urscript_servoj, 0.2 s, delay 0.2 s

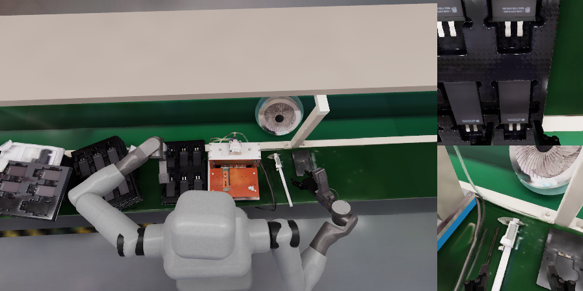R joints -41 16 60 -119 9 25 72, 260 -429 139, 74 34 -58, 40 -91 -2, 70. L joints -61 51 76 -104 37 -36 -76, 410 195 60, 18 0 -98, -2 100 -1, 47. Camera -16 -31 1289, 36 -2 -93, -5 -100 0
servoj([-0.7185, 0.2836, 1.0501, -2.0852, 0.1598, 0.4361, 1.2644]) # right
rq_move(0) # right
servoj([-1.0563, 0.8878, 1.3246, -1.8115, 0.6454, -0.6351, -1.3178]) # left
rq_move(83) # left

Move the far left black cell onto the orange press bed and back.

servoj([-1.1175, 0.8940, 1.4606, -1.7893, 0.6793, -0.5955, -1.2189]) # left
rq_move(86) # left
